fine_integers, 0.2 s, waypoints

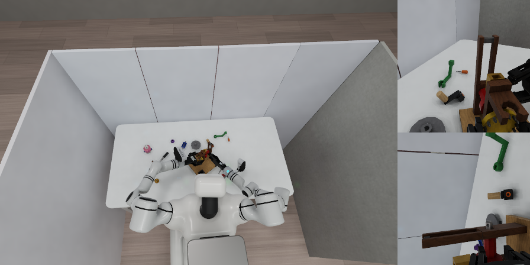R 391 -69 91, 76 60 -26, -21 -15 -96, 32. L 386 5 84, 38 -77 -50, -89 -45 1, 55. Camera -120 43 1356, 48 -3 -88, -4 -100 1
39082,-6857,9064,-16892,8309,-6205,3185,38568,547,8390,19958,-12281,11374,5516

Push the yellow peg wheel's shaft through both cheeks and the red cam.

38418,-7212,9259,-16910,8304,-6184,3280,38812,326,8381,19965,-12339,11382,1331
